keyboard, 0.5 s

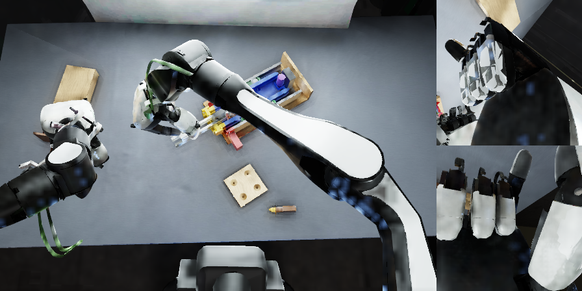R -89 744 258, 31 75 -58, 82 -52 -23, 30, tips 38 100 70, 40 45 76, 25 72 4, 39 72 -9, 55 69 -26. L -280 737 220, 40 92 3, -44 16 89, 37, tips 29 -101 71, 31 -41 71, 17 -69 6, 32 -69 -7, 46 -70 -20. Camera 867, -2 96 29, 100 2 0

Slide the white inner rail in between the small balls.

R> a8 f4 i1 q1 l1 z8 L> z6
